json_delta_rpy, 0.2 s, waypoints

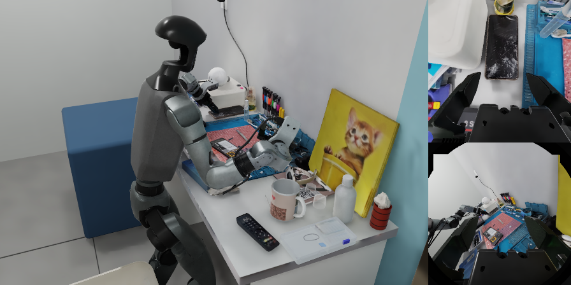R 302 -112 187, 42 91 1, 79 -36 -50, 82. L 288 414 40, 63 5 -77, 9 -100 1, 82. Camera -248 -1051 739, 30 82 -49, 94 -35 0

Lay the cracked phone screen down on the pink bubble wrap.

{"right": {"rotation": {"roll": 0.0, "pitch": -0.1, "yaw": 0.0}}, "left": {"position": {"x": 5.1, "y": 2.6, "z": -7.8}, "rotation": {"roll": -0.1, "pitch": -0.1, "yaw": 0.0}}}
